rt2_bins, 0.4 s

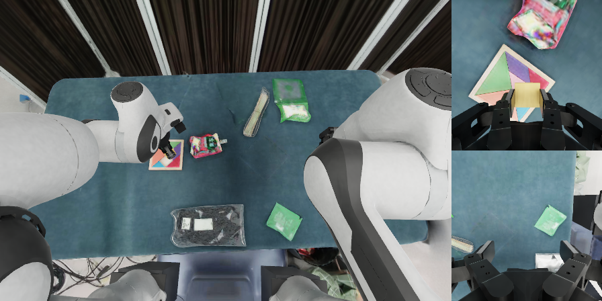R 328 -239 300, 0 1 -100, -100 -4 0, 85. L 446 190 81, -4 -6 -100, -78 -62 6, 31. Camera 160 -13 851, 36 1 -93, 4 -100 1

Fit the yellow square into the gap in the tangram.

0 128 128 128 128 128 128 0 120 139 112 130 130 138 255
